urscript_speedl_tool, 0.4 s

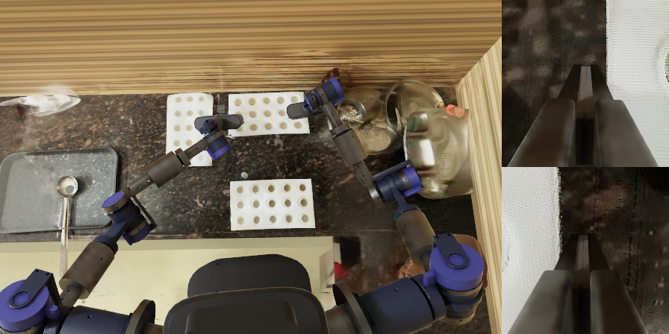R 213 1290 686, 13 92 36, 98 -18 10, 0. L -106 1304 672, 11 84 53, 99 -13 -1, 0. Camera 1323, -1 94 34, 100 1 0

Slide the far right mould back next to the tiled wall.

speedl(in_tool([-0.001, 0.025, 0.000, 0.00, 0.00, 0.00]), a=5) # right
rq_move(255) # right
speedl(in_tool([0.001, -0.025, -0.010, 0.00, 0.01, 0.00]), a=5) # left
rq_move(255) # left
